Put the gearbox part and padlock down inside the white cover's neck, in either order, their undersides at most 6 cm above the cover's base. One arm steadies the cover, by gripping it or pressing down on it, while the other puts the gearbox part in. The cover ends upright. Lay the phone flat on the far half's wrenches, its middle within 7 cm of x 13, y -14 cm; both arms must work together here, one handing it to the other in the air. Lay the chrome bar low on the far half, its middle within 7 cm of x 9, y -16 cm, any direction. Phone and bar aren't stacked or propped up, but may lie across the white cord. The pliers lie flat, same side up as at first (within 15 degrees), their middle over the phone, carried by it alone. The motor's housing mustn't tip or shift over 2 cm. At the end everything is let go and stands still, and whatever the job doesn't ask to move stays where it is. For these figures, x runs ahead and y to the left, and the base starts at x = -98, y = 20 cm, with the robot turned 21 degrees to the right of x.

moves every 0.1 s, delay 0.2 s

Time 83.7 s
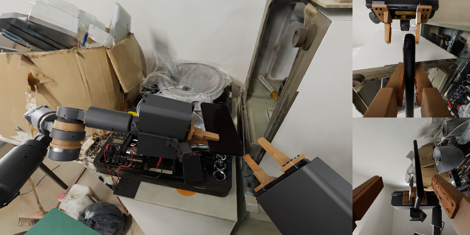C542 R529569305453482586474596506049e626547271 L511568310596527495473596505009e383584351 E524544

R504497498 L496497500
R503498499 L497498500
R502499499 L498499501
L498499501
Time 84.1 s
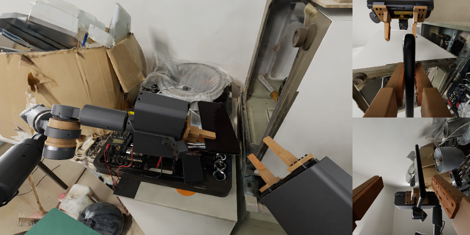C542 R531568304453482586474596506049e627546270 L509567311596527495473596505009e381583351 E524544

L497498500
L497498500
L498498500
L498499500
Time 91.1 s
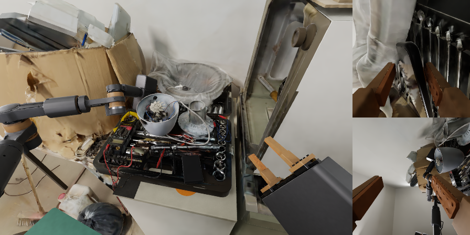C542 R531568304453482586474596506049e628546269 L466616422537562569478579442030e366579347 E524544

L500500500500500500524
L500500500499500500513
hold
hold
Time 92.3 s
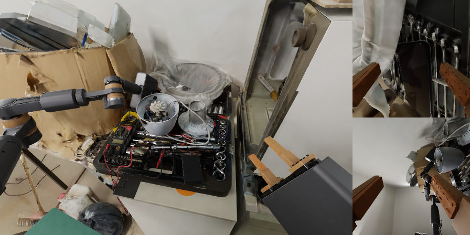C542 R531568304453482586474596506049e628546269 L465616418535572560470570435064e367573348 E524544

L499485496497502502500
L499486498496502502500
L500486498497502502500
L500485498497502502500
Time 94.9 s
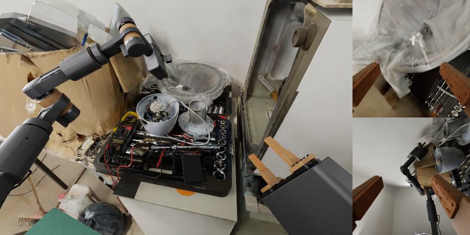C542 R531568304453482586474596506049e628546269 L479583425524577560535550421064e398564356 E524544

L519497496492476486500e537507496
L517501493491477487500e535506495
L516503492492478488500e533506494
L515506491492480490500e530506493
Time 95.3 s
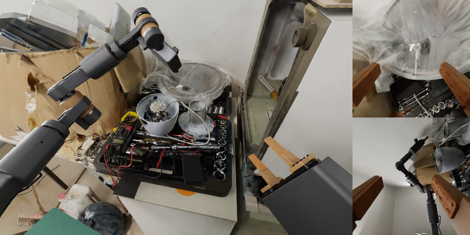C542 R531568304453482586474596506049e628546269 L486581424518579559572530437064e413567355 E524544

L512508490492483492500e527505493
L511508490493485493500e523505493
L510507491495488495500e519504494
L506506492496491497500e513503495
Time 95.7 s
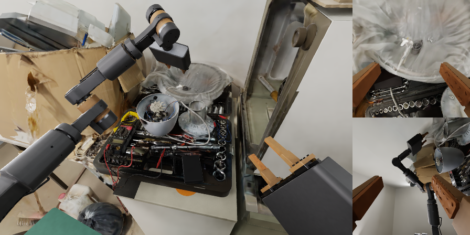C542 R531568304453482586474596506049e628546269 L490584421513583554590513458064e425569353 E524544

L504504495498495498500e507502497
L502502498e503501499
hold
hold
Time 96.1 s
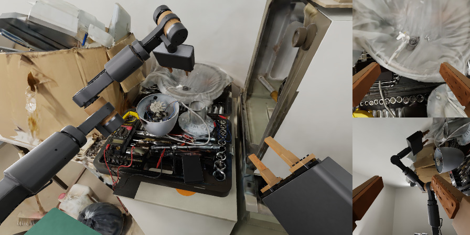C542 R531568304453482586474596506049e628546269 L492586419511585552594509466064e429570351 E524544

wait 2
L501499499e501498500
L505496496501499499500e501497500
L510491492503498498500e501496500
L514489488505498498500e501494500
L517488483506499498500e501493500
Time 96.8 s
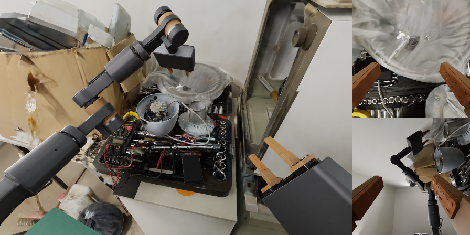C542 R531568304453482586474596506049e628546269 L494584417511583554595508469064e429569351 E524544

L520488478506499497500e501492500
L522490474507498496500e502490500
L522494470507498497500e502489500
L522499466507499497500e502488500
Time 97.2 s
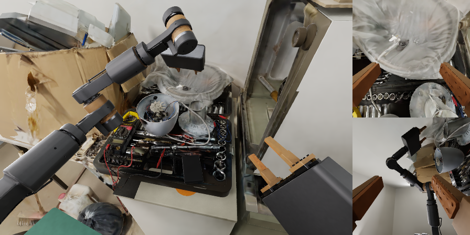C542 R531568304453482586474596506049e628546269 L503580407513577562596506472064e430566351 E524544

L520504462506499497500e502489500
L516511460505499497500e503489499
L513517459505499497500e502489500
L507523460504499498500e502488499
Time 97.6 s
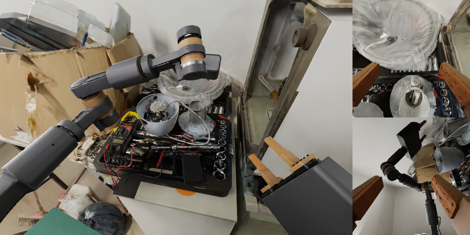C542 R531568304453482586474596506049e628546269 L512581391516570569597503475064e431561351 E524544

L502528460e502489499
L495532463502499500500e502490499
L490535465e502491499
L485534468500499501500e502491499
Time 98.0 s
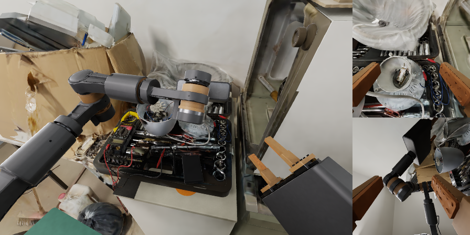C542 R531568304453482586474596506049e628546269 L514593373517567573597501477064e432557351 E524544

L481534473500498502500e502492499
L479532477500498502500e502493499
L477528480499497502500e501494499
L478523484499497502500e501495499
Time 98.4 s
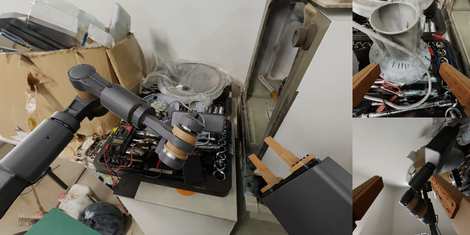C542 R531568304453482586474596506049e628546269 L507608361514567573598502480064e432554350 E524544

L482518489e501496500
L486513493500499501500e500497500
L491508496e501498500
L497503498e501499500
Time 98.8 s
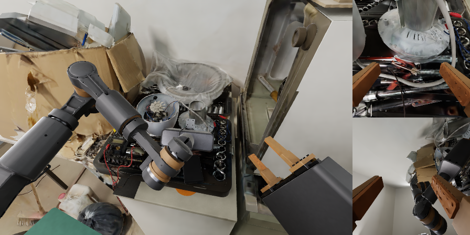C542 R531568304453482586474596506049e628546269 L499616355510568573598504483064e433552350 E524544

hold
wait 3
L499503504
L499505507
L499505508
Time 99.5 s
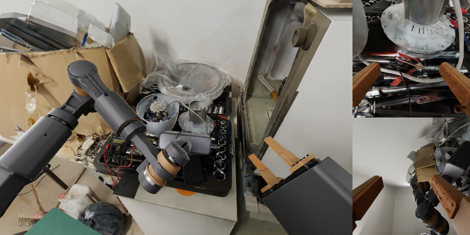C542 R531568304453482586474596506049e628546269 L498617355510568573598504483064e432552350 E524544

L499504505
L499504504
L499505505
L499505504
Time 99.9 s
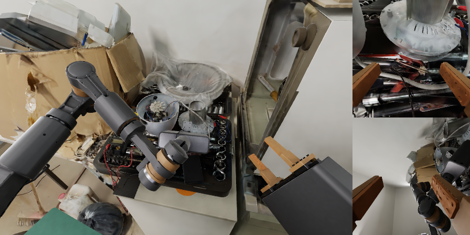C542 R531568304453482586474596506049e628546269 L498619357510568573598504483064e431552351 E524544

L499505504
L499504504
L499504502
L500504501
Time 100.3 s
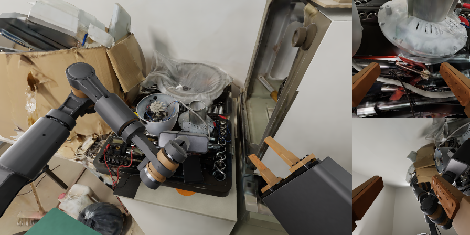C542 R531568304453482586474596506049e628546269 L497621359510568573598504483064e430554351 E524544

L500504500
L500504500
L500504500
L500503500
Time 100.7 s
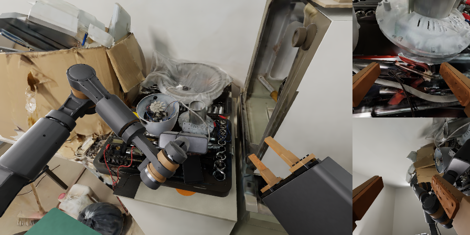C542 R531568304453482586474596506049e628546269 L497622359510568573598504482064e430555352 E524544

L500503500
L500503500
L500503500
L500503499
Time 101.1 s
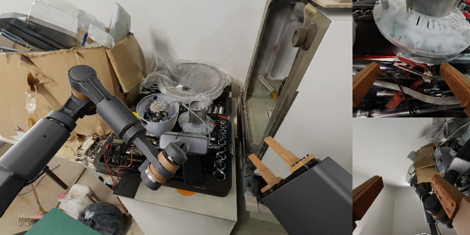C542 R531568304453482586474596506049e628546269 L497623360510567573598504482064e430555352 E524544

L500503499
L499503499
L499504499
L500504499
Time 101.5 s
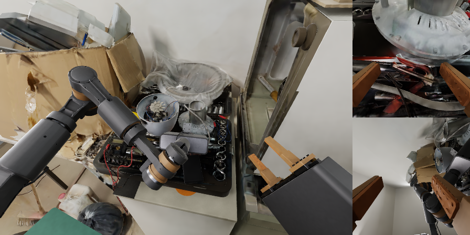C542 R531568304453482586474596506049e628546269 L497624360510567573598504483064e430556352 E524544

L500503499
L499503499
L499502499
hold
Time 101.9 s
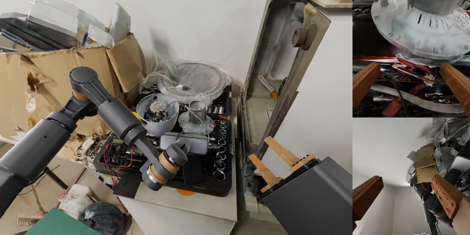C542 R531568304453482586474596506049e628546269 L497624361510567574598504483064e430556352 E524544

hold
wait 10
L500502499499499500472
L500502499499499500472
L500501499500500500481
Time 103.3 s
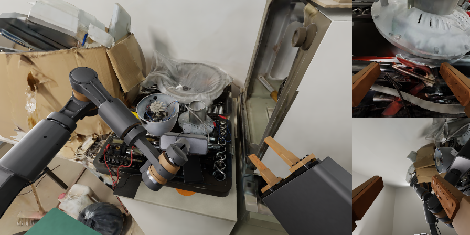C542 R531568304453482586474596506049e628546269 L497625361509567574599504484055e430556352 E524544

L500501500500501501492
L500501500500500500492
L500500500500500500492
hold
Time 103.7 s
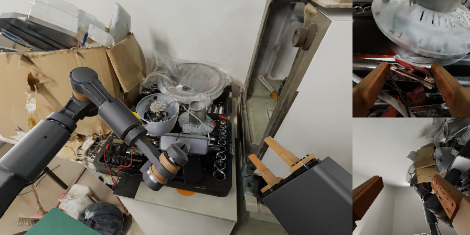C542 R531568304453482586474596506049e628546269 L497625361509567573599503484045e430557351 E524544

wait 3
L499495498506500499490
L499489497511501498490
L500490498514501498490
L501492500516501498490
